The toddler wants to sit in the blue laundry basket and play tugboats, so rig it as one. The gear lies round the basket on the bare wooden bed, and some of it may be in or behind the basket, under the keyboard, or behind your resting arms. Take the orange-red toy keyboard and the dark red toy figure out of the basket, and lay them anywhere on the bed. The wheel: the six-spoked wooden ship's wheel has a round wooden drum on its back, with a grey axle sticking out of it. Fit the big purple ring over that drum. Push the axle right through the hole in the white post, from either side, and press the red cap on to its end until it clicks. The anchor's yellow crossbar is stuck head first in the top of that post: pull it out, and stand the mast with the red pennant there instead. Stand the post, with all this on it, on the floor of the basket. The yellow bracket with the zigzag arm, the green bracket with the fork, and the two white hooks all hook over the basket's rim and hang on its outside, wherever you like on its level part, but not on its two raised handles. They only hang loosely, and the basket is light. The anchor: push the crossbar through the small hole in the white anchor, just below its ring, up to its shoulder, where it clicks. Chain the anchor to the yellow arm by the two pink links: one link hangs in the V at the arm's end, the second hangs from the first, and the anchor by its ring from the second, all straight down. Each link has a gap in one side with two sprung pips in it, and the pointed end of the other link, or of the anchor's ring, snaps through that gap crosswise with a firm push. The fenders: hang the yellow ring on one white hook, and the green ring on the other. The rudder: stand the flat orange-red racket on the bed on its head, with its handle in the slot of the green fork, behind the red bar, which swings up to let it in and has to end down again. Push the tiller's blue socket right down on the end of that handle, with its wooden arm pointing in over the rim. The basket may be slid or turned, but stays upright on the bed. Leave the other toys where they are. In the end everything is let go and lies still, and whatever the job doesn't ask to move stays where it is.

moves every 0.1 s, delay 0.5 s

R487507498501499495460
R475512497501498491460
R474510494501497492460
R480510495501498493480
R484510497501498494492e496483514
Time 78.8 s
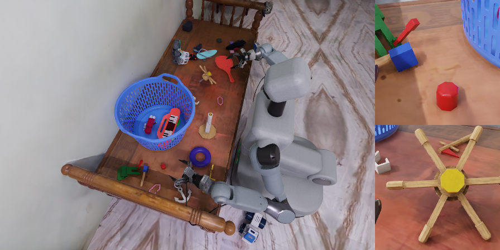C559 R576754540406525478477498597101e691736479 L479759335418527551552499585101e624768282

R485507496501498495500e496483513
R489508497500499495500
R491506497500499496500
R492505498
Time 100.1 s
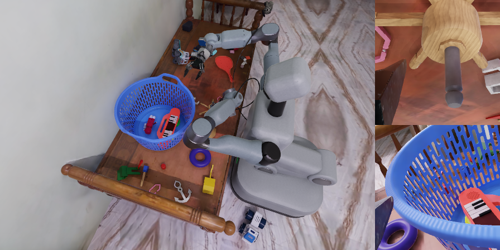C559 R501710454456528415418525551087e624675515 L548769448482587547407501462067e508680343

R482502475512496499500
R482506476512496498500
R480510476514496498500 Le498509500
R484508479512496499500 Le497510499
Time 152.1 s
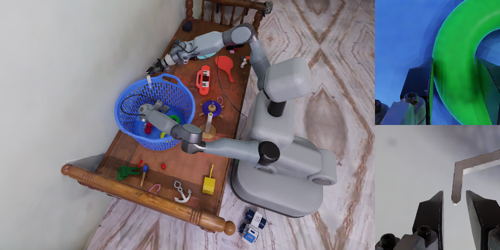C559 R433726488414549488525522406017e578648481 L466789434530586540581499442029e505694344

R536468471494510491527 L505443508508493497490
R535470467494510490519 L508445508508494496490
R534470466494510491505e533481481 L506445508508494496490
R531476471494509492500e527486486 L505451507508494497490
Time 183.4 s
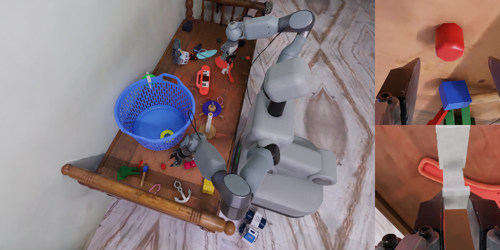C559 R574743523507599511432497573016e644634479 L474774346451587496508500400048e540664276

R485493487498501503490
R485493486498501503490
R479490479496501505490
R475488476495501506490e495493490
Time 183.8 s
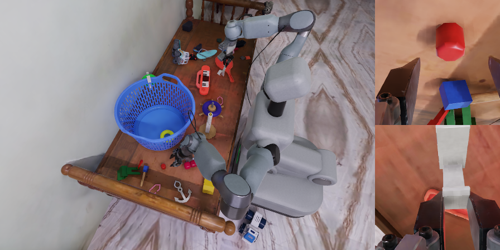C559 R566740514501600506434496575016e643632476 L473774347451587496508500400048e540664276

R484492485497501504490e492491486
R485492487498501504490
R480491479496502505490
R476489475495502506490e494494491
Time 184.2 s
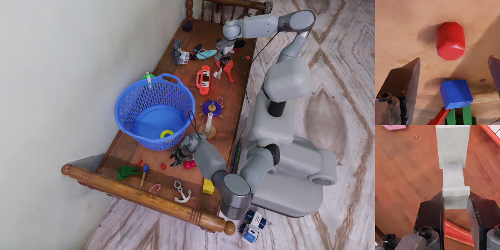C559 R558736505494600499436497577016e641630474 L473774347451587497508500400048e540664276

R485493484497501504490e492492487
R486493486498500503490
R480492479496501505490
R476489476495502506490
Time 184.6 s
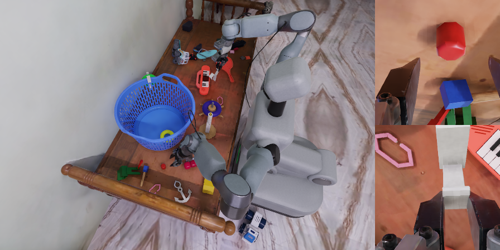C559 R551733498488599495438497578016e639628471 L473774347451587497508500400048e540664276

R485493484497501504490e492493487
R485493484497500504490e490491484
R481492481496502504490
R477491476495502505490
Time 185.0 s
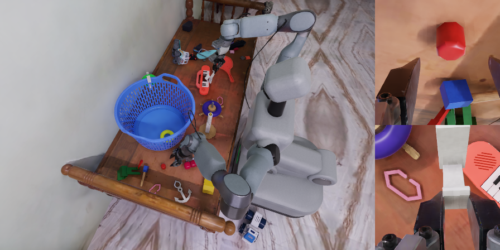C559 R543730489481597489440497580016e637627468 L473774347451587497508500400048e540664276

R484493485498501504490
R485493484497500504490e493495488
R480491478495501505490e491494486
R479491479496502505490
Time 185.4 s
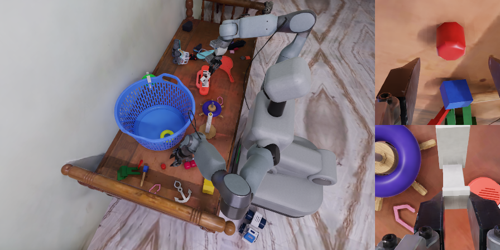C559 R535727481474595483442499581016e635625465 L473774347451587497508500400048e540664276

R485493485498501503490
R488495487498500503490
R487495487498501503490
R488495488498501503490e495497493
